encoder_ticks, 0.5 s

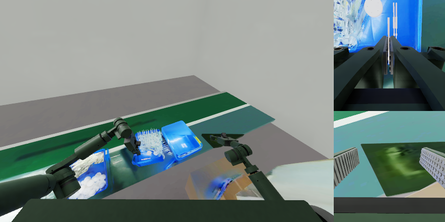R joints 112 -89 73 78 -8 -51 -157, 675 -410 99, 76 1 -66, -2 -100 -4, 85. L joints -122 -87 140 -83 -30 93 32, 533 215 79, 3 -14 -99, -99 -14 -1, 2. Torso joints 246. Base. Camera 108 0 835, 78 0 -63, 0 -100 0
3320,1033,2877,2932,1955,1463,261,85,664,1063,3639,1109,1707,3109,2409,2,246,0,0,2048

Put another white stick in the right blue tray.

3320,1033,2877,2932,1955,1463,261,85,709,984,3619,1213,1790,3029,2418,0,246,0,0,2048
